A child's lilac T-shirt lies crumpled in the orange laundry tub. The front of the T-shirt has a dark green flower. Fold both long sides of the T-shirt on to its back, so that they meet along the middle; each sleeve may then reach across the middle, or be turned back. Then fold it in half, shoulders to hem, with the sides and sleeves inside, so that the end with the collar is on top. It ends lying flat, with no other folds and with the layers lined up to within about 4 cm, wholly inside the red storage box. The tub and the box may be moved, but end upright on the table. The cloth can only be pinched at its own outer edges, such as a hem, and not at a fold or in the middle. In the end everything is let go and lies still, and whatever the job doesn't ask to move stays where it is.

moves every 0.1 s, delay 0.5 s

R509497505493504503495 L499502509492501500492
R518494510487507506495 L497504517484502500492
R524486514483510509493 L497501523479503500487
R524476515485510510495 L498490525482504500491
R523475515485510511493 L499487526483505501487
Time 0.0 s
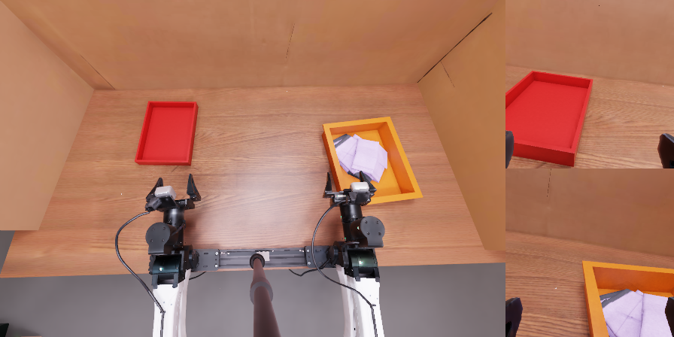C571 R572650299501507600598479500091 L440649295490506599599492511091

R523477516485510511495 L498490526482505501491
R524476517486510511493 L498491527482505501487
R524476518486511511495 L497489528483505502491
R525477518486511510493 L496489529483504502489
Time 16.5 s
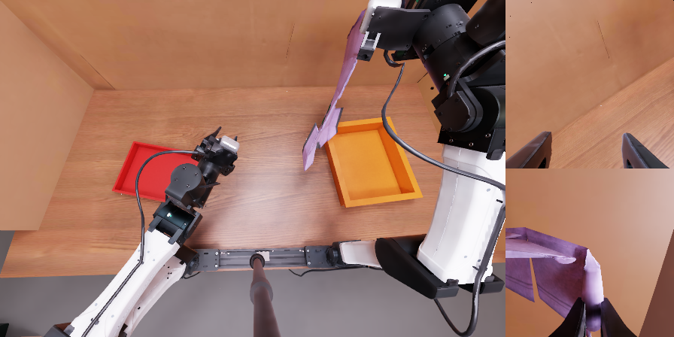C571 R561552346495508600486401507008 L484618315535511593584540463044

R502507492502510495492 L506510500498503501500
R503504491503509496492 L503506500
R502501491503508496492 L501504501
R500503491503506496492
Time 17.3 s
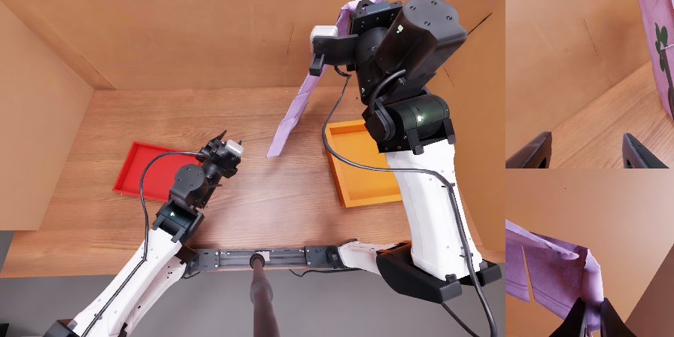C571 R549562351505503600469405505008 L486622315540514591581541458044

R498504493501503497500
R497504493501503498500
R499502493
R501501493
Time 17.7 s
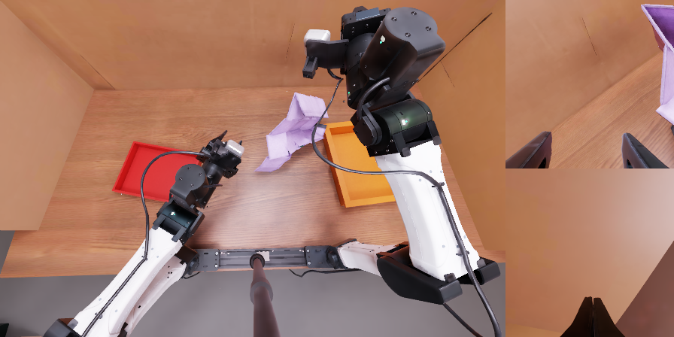C571 R548564350511501599467406505000 L487622315540514590581541458044

R501500494
R500500494
R499500494
R499499494
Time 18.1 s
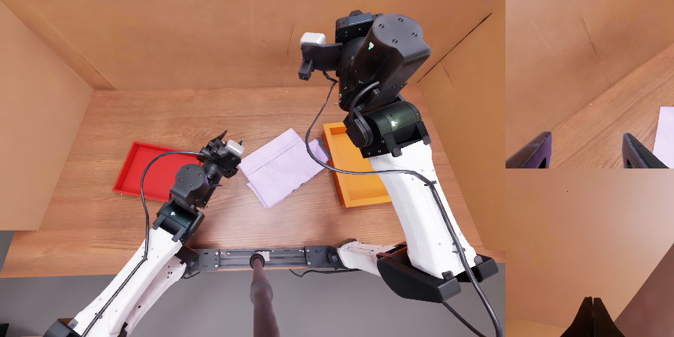C571 R548566350514501599466406506000 L487622315540514590581541458044

R499498495
R500498497
hold
hold
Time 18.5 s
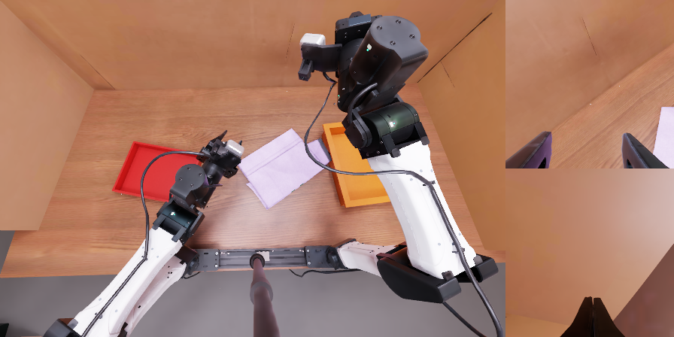C571 R548566350515501599466406506000 L487622315540514590581541458044

hold
hold
hold
R499509501496498506514
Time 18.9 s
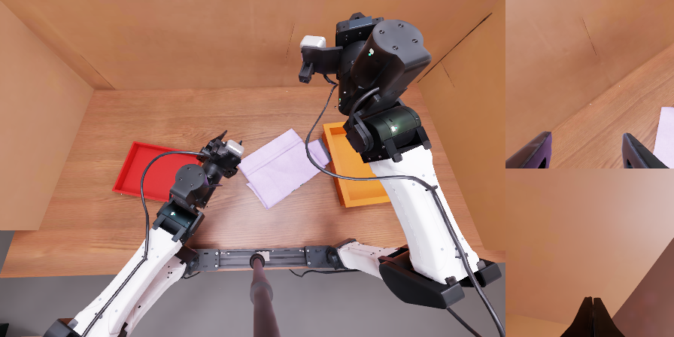C571 R548565349515500599465406505000 L487622315540514590581541458044

R499517501492496513508
R499520501490495520506
R498515500491494525500
R498510501493494528508
R499510503493495529506
R497513503492494529508
R496515504491494528506
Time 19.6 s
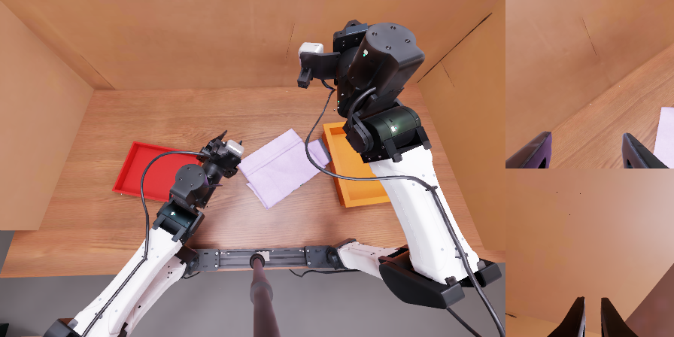C571 R547572348514509599468406513008 L487622315540514590581541458044

R495516505490494528509
R494516505489493528506
R493518506489494528508
R492520506488494528505
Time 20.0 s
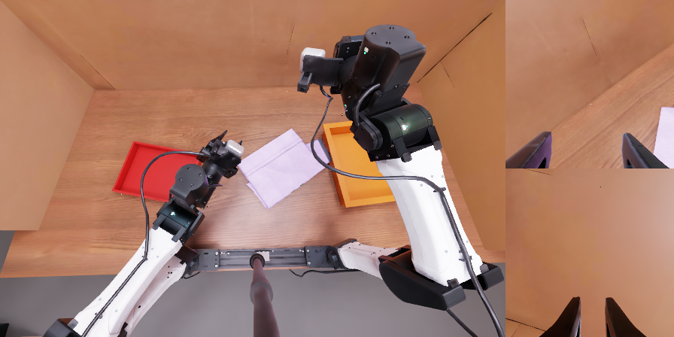C571 R548579347507523597488404524016 L487622315540514590581541458044

R492523505487498527505
R493525505486501526500
R494527505486505524500
R497528506485509522500
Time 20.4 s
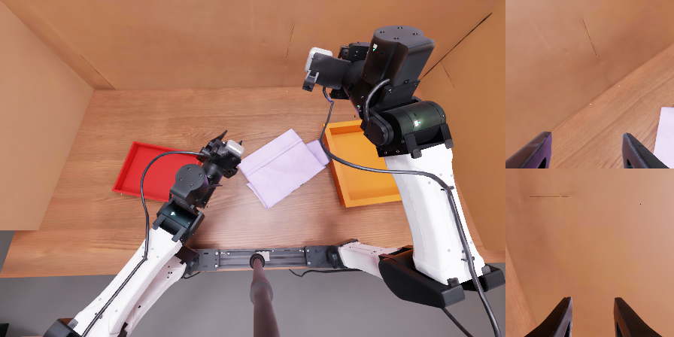C571 R548585347496535594510407535027 L487622315540514590581541458044

R498530506484512521500
R499531506483514521500
R499527506485515521500
R499522506486516520500
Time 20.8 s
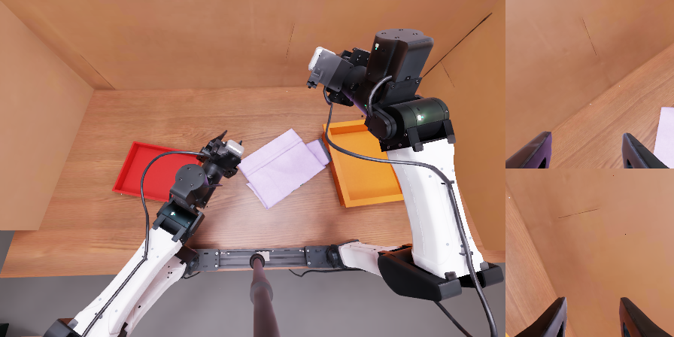C571 R547592346487544589530417546033 L487622315540514590581541458044

R499522505486516520500
R499522506486516520500
R499524506485516520500
R498524506485516520500
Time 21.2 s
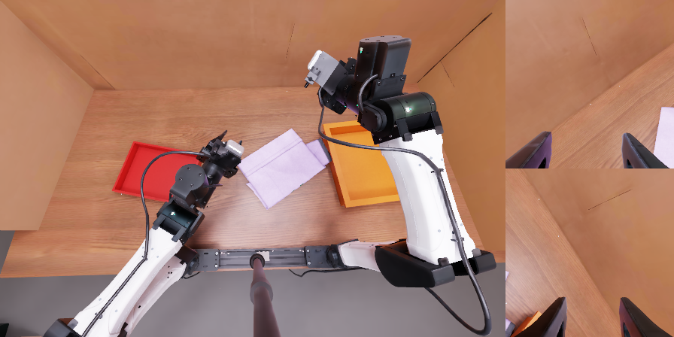C571 R546603346487558581549433556033 L487622315540514590581541458044

R498525506486517519500
R499525506486518518500
R500525505486520517500
R500525506487521516500
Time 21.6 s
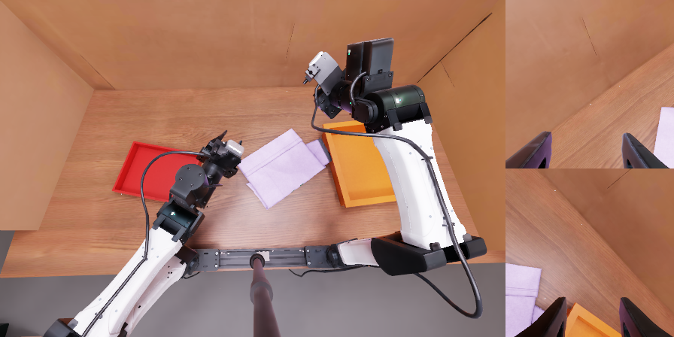C571 R546611346489568572567451556033 L487622315540514590581541458044

R500526506487522515500
R500527505487523514500
R500527505487524513500
R500527505487524512500
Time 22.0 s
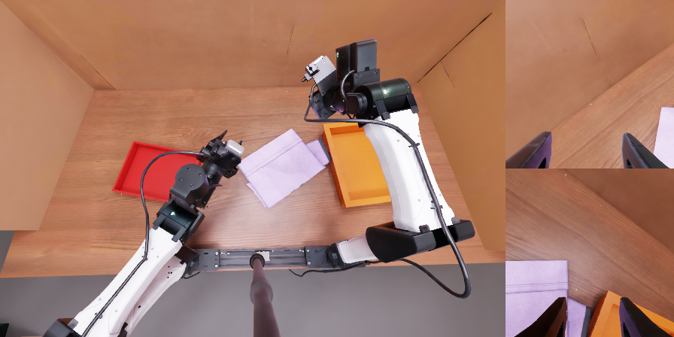C571 R546620346490578562581470551033 L487622315540514590581541458044

R500527506487524511500
R499528506487525511500
R499529506487525511500
R499529505487525511500
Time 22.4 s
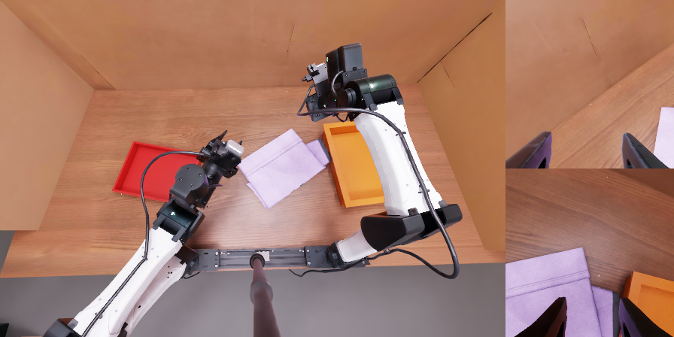C571 R546629345492585552592487536033 L487622315540514590581541458044

R499528505488525511500
R498528504488525510500
R499529504489526509500
R499529505490526508500
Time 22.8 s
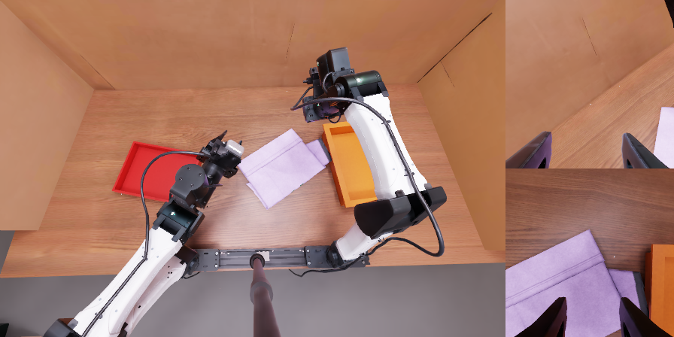C571 R546638345495591540599499515033 L487622315540514590581541458044

R500530504490527507500
R500531503490528506500
R500531503490529505500
R499532502490529505500
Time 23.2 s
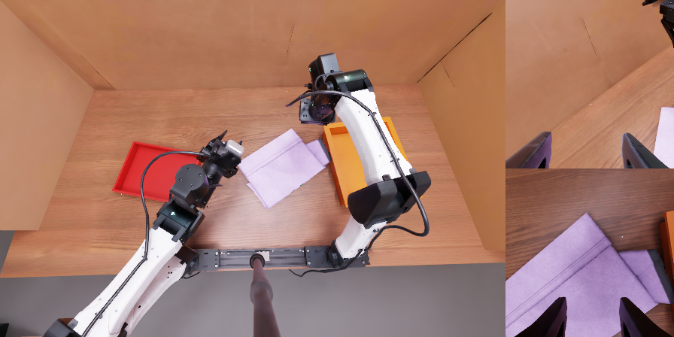C571 R546648345497596529600505492033 L487622315540514590581541458044

R499531503490529504500
R499531503491529504500
R499522503494521504500
R499520503494520503500
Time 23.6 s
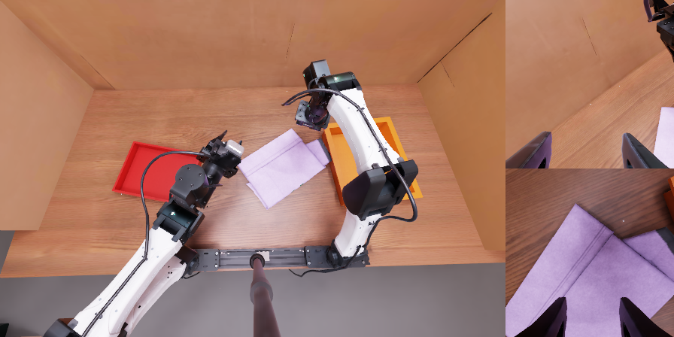C571 R546656345499598521594508468033 L487622315540514590581541458044

R499519503494518503500
R499523503493518503500
R499518502495514503500
R499514502495512503500
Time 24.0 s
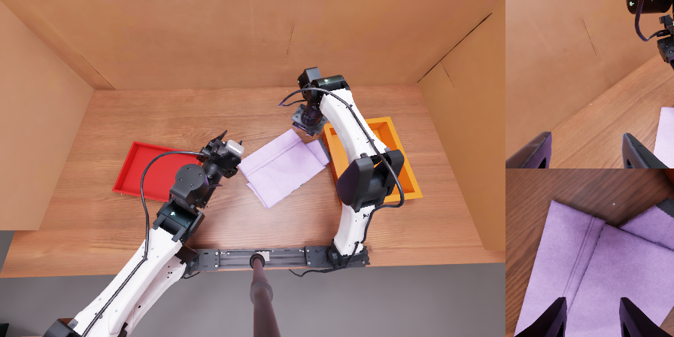C571 R546666345501599511583505444033 L487622315540514590581541458044

R499512502496511503500
R500515503495511502500
R500516502495511502500
R501514503496510502500
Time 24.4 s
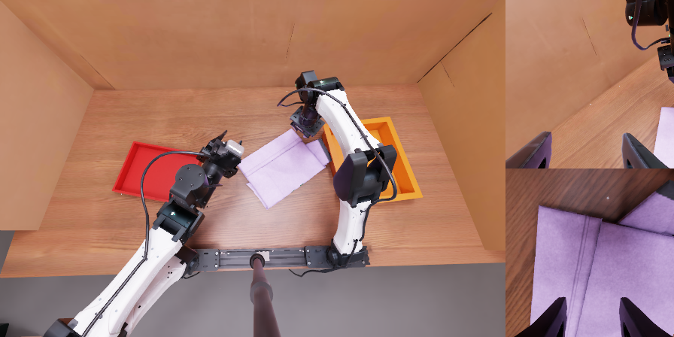C571 R546670345502600507573504432033 L487622315540514590581541458044

R501512502496509502500
R501512502496509502500
R501512503496508502500
R501510503497506502500
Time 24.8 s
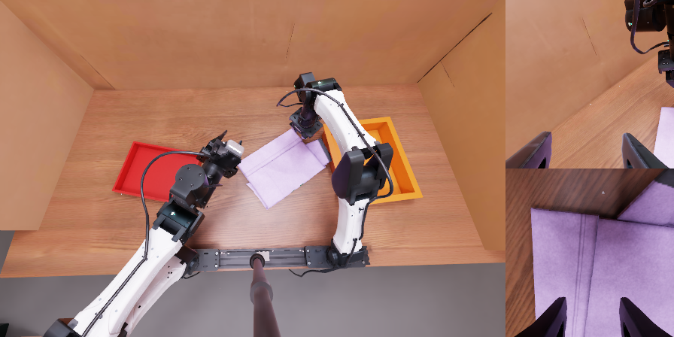C571 R545673345501600504567502426033 L487622315540514590581541458044

R501507503497504502500
R502506503498504502500
R502506503498503502500
R502506502498503502500
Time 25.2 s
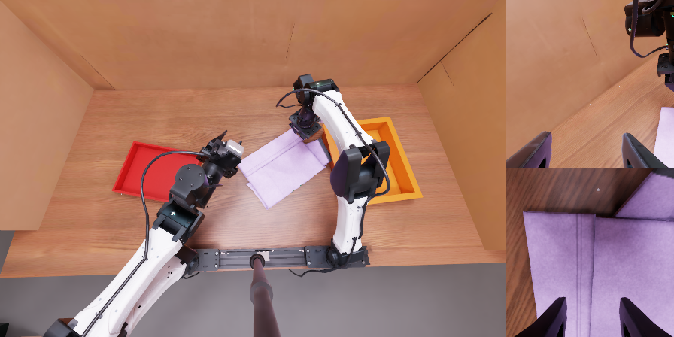C571 R545675345501600502562501421033 L487622315540514590581541458044

R502506502498502501500
R502503502
hold
hold
